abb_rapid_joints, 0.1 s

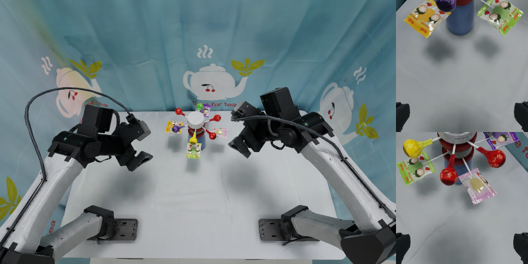R joints 26 69 70 -57 -17 -23, 249 -132 245, 36 50 -79, 81 -59 0, 80. L joints -15 59 57 -57 24 34, 222 179 211, 34 -51 -78, -83 -55 0, 81. Camera -106 -8 874, 50 1 -87, 0 -100 -1
T_ROB_R: MoveAbsJ [26.4,69.1,70.3,-56.7,-16.6,-22.6], vmax, fine, tool0;
T_ROB_R: g_MoveTo 80.4;
T_ROB_L: MoveAbsJ [-14.8,59.3,57.4,-57.1,24.4,34.3], vmax, fine, tool0;
T_ROB_L: g_MoveTo 80.9;

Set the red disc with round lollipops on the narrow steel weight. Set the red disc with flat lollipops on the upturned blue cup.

Stop;
